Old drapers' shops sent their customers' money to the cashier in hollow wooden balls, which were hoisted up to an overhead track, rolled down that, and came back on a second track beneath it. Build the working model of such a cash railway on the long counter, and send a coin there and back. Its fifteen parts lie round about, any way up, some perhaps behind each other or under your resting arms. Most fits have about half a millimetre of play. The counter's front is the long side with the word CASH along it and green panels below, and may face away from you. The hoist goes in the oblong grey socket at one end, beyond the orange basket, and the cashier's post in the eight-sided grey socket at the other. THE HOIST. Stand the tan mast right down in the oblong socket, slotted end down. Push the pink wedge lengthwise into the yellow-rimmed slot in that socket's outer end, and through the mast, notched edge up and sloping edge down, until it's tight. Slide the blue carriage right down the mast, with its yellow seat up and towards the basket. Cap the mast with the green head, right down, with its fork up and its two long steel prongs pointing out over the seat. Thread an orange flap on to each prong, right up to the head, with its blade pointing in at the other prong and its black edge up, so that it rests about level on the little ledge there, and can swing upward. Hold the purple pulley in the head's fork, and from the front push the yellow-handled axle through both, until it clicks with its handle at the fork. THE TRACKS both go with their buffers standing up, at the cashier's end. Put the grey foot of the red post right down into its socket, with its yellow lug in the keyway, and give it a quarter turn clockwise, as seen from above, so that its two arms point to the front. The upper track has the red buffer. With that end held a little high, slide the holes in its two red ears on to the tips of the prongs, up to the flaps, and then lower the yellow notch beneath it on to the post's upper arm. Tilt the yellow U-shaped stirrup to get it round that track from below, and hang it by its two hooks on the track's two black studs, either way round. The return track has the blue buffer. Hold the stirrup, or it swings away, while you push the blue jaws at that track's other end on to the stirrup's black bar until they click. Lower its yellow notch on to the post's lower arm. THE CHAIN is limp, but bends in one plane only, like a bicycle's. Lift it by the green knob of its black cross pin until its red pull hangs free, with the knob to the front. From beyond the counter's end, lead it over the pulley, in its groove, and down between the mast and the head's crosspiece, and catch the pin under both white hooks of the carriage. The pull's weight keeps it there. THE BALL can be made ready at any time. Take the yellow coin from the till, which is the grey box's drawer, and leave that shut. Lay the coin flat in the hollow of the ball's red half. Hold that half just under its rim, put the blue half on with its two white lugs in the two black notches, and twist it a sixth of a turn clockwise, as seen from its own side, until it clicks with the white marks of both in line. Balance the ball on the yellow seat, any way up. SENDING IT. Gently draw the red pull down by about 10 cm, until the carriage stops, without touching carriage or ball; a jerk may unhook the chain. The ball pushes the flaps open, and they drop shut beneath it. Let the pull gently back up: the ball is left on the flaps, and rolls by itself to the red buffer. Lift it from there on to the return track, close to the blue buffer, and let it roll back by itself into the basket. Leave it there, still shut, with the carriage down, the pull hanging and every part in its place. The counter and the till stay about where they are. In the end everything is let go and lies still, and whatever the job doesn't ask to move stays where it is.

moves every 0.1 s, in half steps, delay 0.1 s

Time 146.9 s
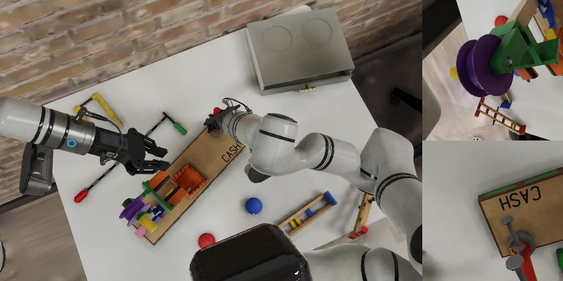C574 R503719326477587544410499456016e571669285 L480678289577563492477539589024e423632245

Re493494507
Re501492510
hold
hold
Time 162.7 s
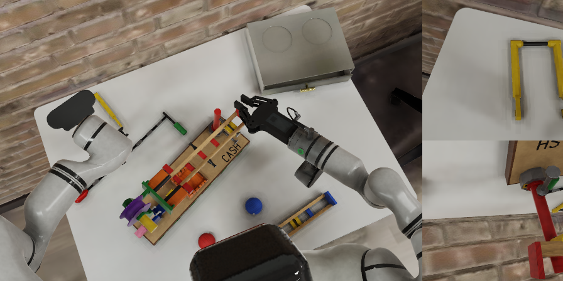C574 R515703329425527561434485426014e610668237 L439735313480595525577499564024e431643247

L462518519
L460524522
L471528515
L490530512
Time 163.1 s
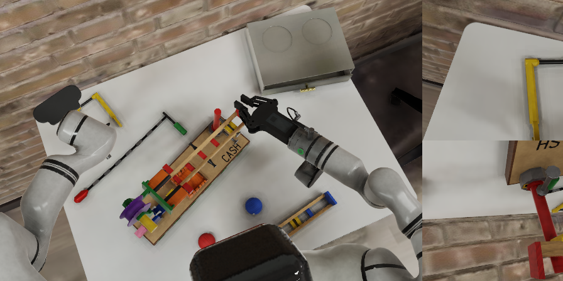C574 R515703329425527561434485426014e610668237 L430739317479595525577500564024e433644248

L504532509
L505530508
L508520505
L510512504
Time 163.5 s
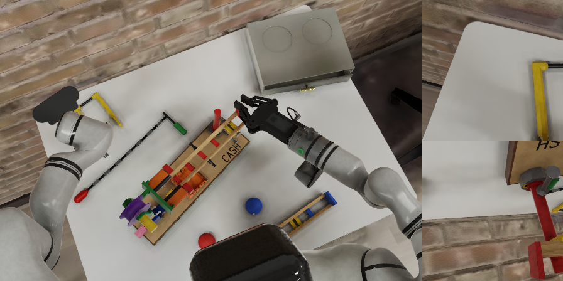C574 R515703329425527561434485426014e610668237 L428744318479595525577500564024e437646249

L508506503500498500476
L507502500500498500476
L506500499500500500487
L500500500500500500495
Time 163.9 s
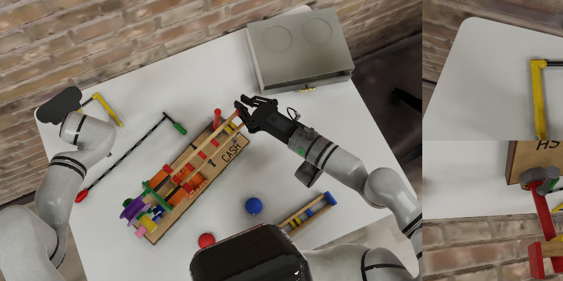C574 R515703329425527561434485426014e610668237 L429745319480595525576500565006e438647250

L496502500500500500495
L498500499500500500495
hold
hold
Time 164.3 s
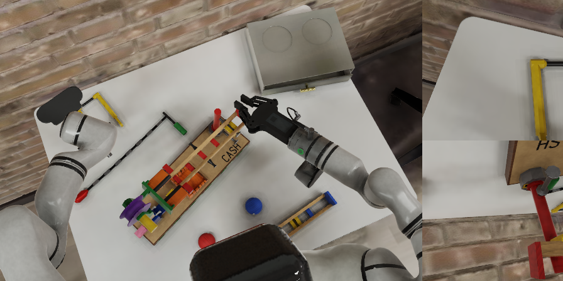C574 R515703329425527561434485426014e610668237 L429745319480595525576500564006e438647250

hold
hold
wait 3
R501490484494494501512 L500484500
R502480471492486502512 L503468499
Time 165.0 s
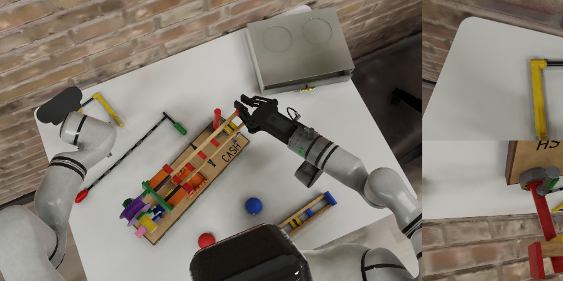C574 R515703328425527560435483426016e611666238 L429745319480595525576500565006e437647250

R507458440483470504509 L506458502501498498495
R511438415472458506500 L509454501502496497495
R514432403471452505500 L532450499503488488495
R514434400469452504500e545432538 L555450495503480481495
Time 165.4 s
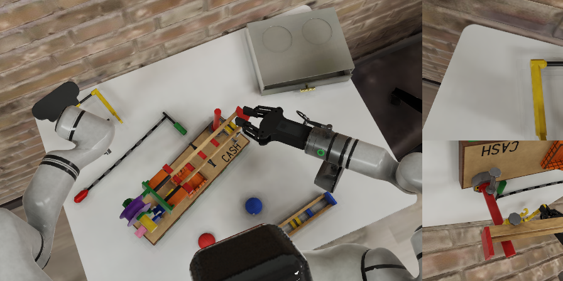C574 R516693315412530537454468417026e623655244 L432737318481595525574497567006e434643249

R508450424477466502500 L583438489502472471495
R505468451488478500500 L600426488504466464495
R502484478494490501500 L603420487502462463495
R500494496 L602422484499462461495
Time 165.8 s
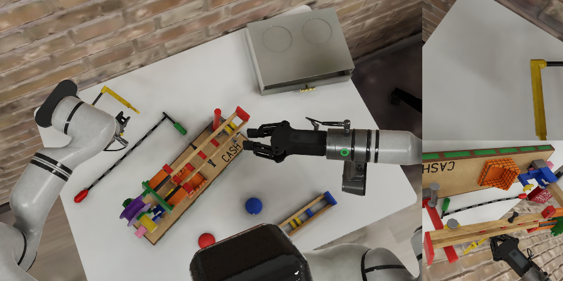C574 R518684301406533513473455415026e628646250 L449723316496597525554481582006e430640248

L607422485496464462495e506498506
L605422484493464462495e512502510
L612426481490464460495
L613424482488464459495
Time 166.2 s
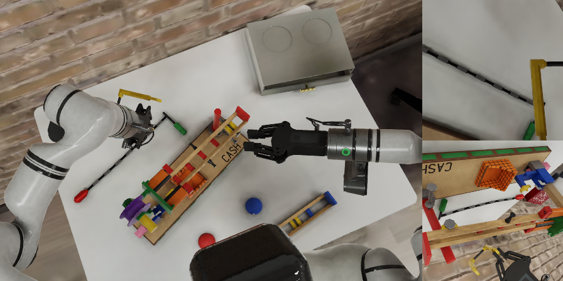C574 R518684301406532512473455415026e629646250 L469707314516596524521473594006e431638250

L613422482487466461495
L613422482484466462495
L613422482481468462495
L613420482480470464495
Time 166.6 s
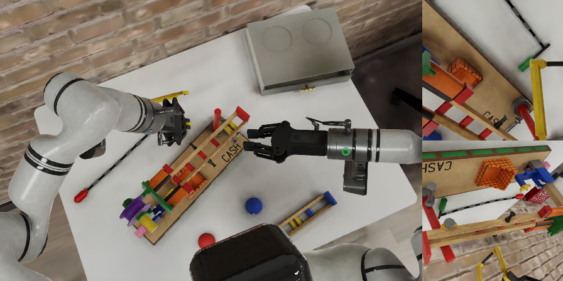C574 R518684301406532512473455415026e629646250 L494689311538590521482485597006e435636253

L609424481481472467495
L604428481480476468495
L579448484486486477495
L554466489491492485495
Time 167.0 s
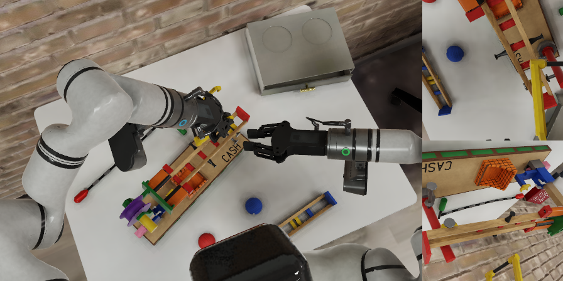C574 R518684301406532512473455415026e629646250 L511676308551584519463501593006e440634257

L528484494495496492495
L515492495
L506496494
L505498496
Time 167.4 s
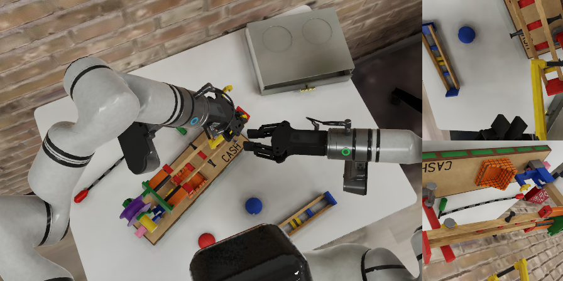C574 R518684301406532512473455415026e629646250 L515673308554582519460505591006e442634258

L505498496e508506503
L505498496e508506503
L504500498
hold
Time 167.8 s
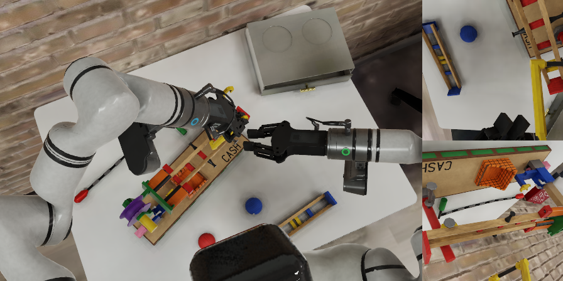C574 R518684301406532512473455415026e628646251 L516673307555582518460506592006e443634258

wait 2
R486502500
R470506502
R457510504
R454510506501498498500
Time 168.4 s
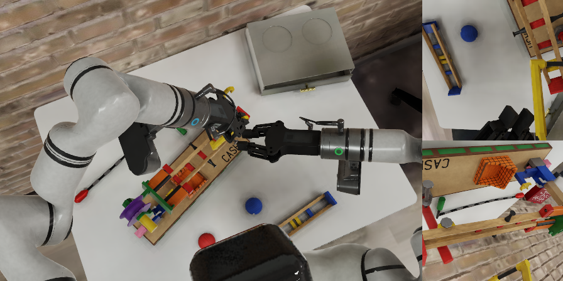C574 R514684301406532512473455415026e628647253 L516673307555582518460506592006e443635258

R459510505
R465510504
R470510502
R475508503
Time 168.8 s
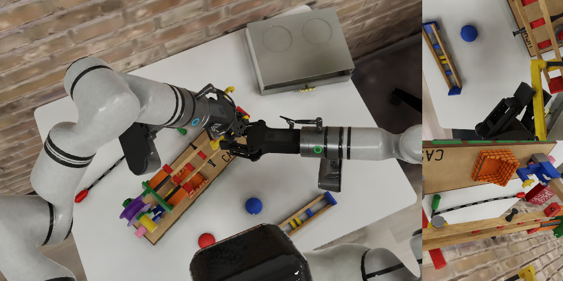C574 R506687302406533512474455414026e625650259 L516673307555582518460506592006e443634258

R486506503500500500474e490514505
R496502502500500500474e494510498
R500500500500500500484
R501502498500500500490
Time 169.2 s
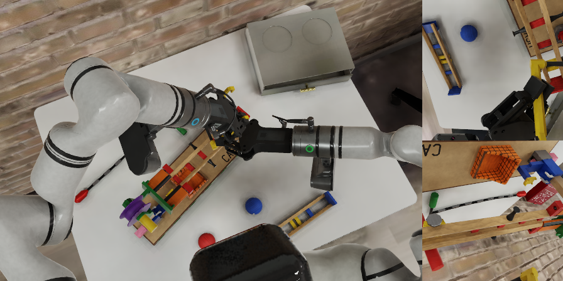C574 R503687303406533512474456414011e624652261 L516673307555582518460506592006e443634258

R501502498500500500490
R501502498498500499490
hold
hold
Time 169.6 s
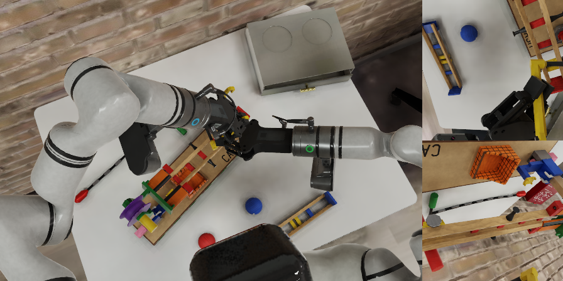C574 R503687303406533512474455415011e624652261 L516673307555582518461506592006e443635258

hold
hold
L500502500500500500514
L500502500500500500510
L500500500500500500507
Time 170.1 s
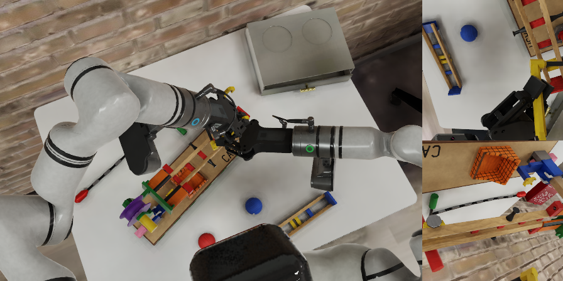C574 R503687303406533511474455415011e624651261 L516673307555582518461506592011e443634258

hold
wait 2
L489484495
L479466492
L476456489
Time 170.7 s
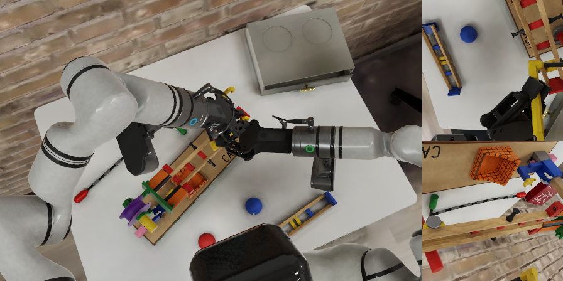C574 R503687303406533511474455415011e624651261 L514671307554582519460506592015e442634258

L474456488
L484474492
L495490497
L502498497
